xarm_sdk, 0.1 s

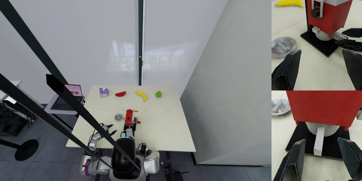R 301 20 42, 93 9 -34, 11 -99 2, 48. L 283 155 108, 61 -74 -29, -77 -64 1, 59. Camera -76 -66 1005, 67 3 -74, 1 -100 -3
right.set_servo_cartesian([300.6, 19.9, 41.5, 176.5, -69.9, 9.5])
right.set_gripper_position(498)
left.set_servo_cartesian([282.7, 154.8, 107.8, 178.0, -73.3, -48.2])
left.set_gripper_position(613)

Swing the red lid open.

right.set_servo_cartesian([279.7, 22.3, 44.8, 180.1, -69.1, 17.6])
right.set_gripper_position(503)
left.set_servo_cartesian([282.7, 154.8, 107.8, 178.2, -73.4, -48.3])
left.set_gripper_position(621)
